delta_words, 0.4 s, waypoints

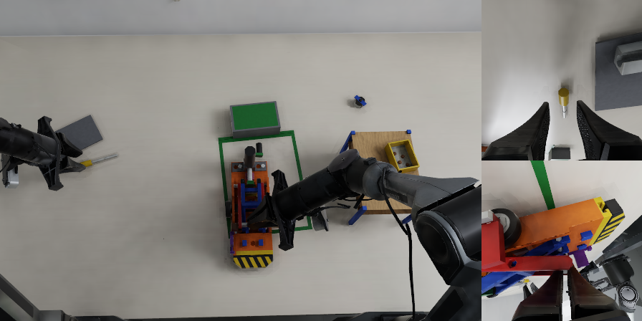R 29 783 214, -72 67 -20, 2 -27 -96, 6. L -360 813 360, 42 90 14, -32 0 95, 32. Camera 850, 0 91 41, 100 0 0

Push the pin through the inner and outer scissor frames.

R right 0 tipaway 0 close 6 L right 4 down 18 away 2 cw 1 close 1
